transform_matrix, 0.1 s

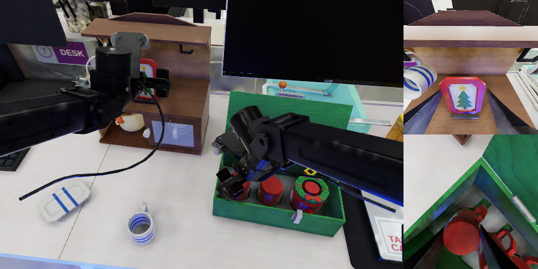R 364 -50 48, 23 21 -95, 68 -73 0, 54. L 534 203 214, 94 -3 -35, -4 -100 0, 85. Camera -17 -6 607, 68 8 -72, 12 -99 0
right matrix: 0.697 0.680 0.228 0.364 0.647 -0.733 0.208 -0.050 0.309 0.003 -0.951 0.048; gripper: 0.054
left matrix: 0.349 -0.036 0.937 0.534 -0.011 -0.999 -0.034 0.203 0.937 0.002 -0.349 0.214; gripper: 0.085

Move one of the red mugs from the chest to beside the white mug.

right matrix: 0.697 0.680 0.230 0.364 0.647 -0.733 0.209 -0.049 0.310 0.003 -0.951 0.051; gripper: 0.044
left matrix: 0.351 -0.035 0.936 0.534 -0.010 -0.999 -0.034 0.203 0.936 0.002 -0.351 0.213; gripper: 0.086
